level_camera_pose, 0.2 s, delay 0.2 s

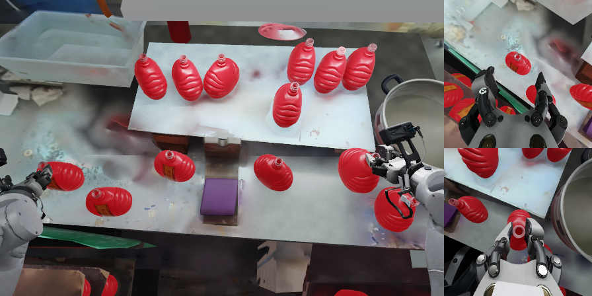R 404 695 283, -24 68 69, 95 1 31, 24. L -487 686 221, -39 67 63, 85 0 52, 79. Camera 923, 0 92 40, 100 0 0
R601674321476568569595501531024 L378671305461567563585500552079

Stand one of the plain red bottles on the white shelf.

R597654328483567572597500523000 L378671305461567563585500552080
